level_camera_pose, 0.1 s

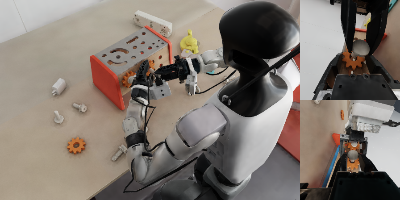R 26 656 625, -97 17 -18, -15 -98 -10, 25. L -5 658 658, 23 -4 97, 24 97 -2, 54. Camera 780, 0 78 62, 100 0 0
R506664406403517482485402490025 L499664414523496597524597498054

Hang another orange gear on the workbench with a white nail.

R505664408403516482485402489010 L499664414523496597524597498040
